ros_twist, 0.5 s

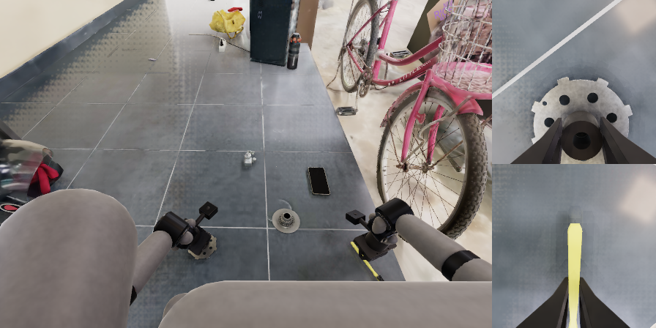R 389 -306 28, 0 4 -100, 37 -93 -3, 9. L 431 200 36, 29 -22 -93, -58 -81 1, 32. Base. Camera 63 60 768, 70 0 -72, 0 -100 0

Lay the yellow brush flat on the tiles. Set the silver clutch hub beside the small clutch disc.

right_twist: {linear: {x: 0.063, y: 0.082, z: 0.143}, angular: {x: 0.31, y: -0.01, z: -0.23}}
right_gripper: {position: 0.000}
left_twist: {linear: {x: -0.010, y: -0.094, z: 0.137}, angular: {x: -0.26, y: -0.27, z: -0.11}}
left_gripper: {position: 0.021}
cmd_vel: {linear: {x: 0.000, y: 0.000}, angular: {z: 0.000}}
